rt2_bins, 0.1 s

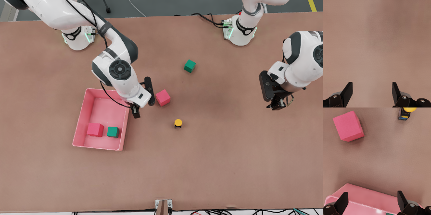R 531 -113 176, 0 0 -100, 98 20 0, 85. L 525 502 211, 0 0 -100, -100 -2 0, 70. Camera 849 24 1054, -33 -1 -94, 2 100 -2

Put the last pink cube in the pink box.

0 123 135 128 128 128 132 10 128 128 128 128 128 128 54
